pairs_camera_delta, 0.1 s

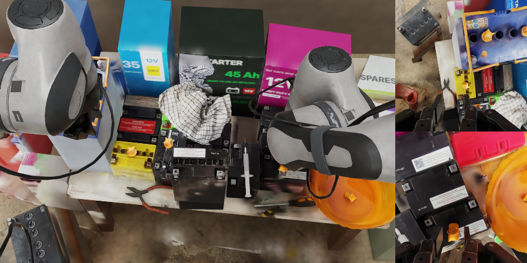R 214 56 1020, 0 50 86, 87 42 -25, 34. L -208 -18 873, -2 38 92, 24 -89 38, 34. Camera 1049, -1 -49 -87

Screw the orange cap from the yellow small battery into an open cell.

R: position x=+3 y=-1 z=+3 rotation rx=+0.7 ry=+0.8 rz=+0.3 grip=+1 | L: position x=+26 y=-12 z=+23 rotation rx=-4.1 ry=-4.5 rz=-10.6 grip=+1
